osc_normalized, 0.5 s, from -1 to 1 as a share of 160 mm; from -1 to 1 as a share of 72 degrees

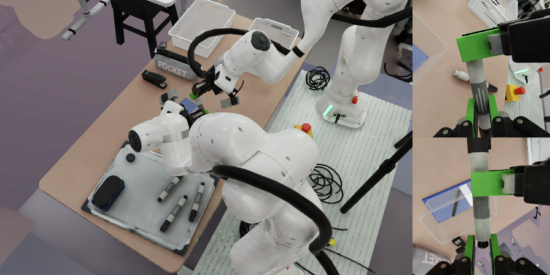R 469 33 169, 54 25 -81, 27 86 44, 22. L 412 77 135, -20 -84 -50, -61 -30 73, 19. Camera 50 710 1151, 26 -46 -85, -87 -49 0

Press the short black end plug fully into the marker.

[0.200, -0.232, 0.113, 0.001, 0.000, 0.002, 0.17, -0.022, -0.014, -0.014, 0.044, 0.022, 0.020, 1.00]
